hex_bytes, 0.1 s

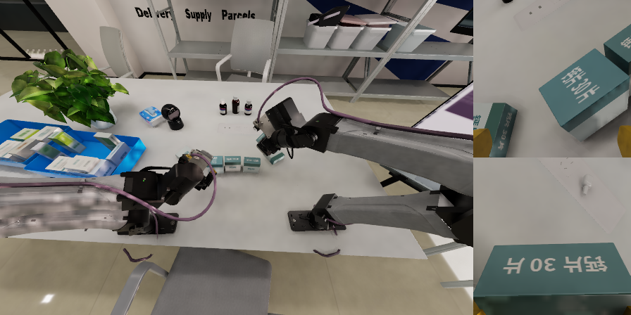R 132 392 366, -14 74 65, 71 -39 59, 64. L -128 437 272, 24 50 83, 84 33 -43, 80. Camera 547, 1 82 58, 100 -1 0

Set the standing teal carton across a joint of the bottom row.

82E72878F7568FD91C71580475E7D5731798940266
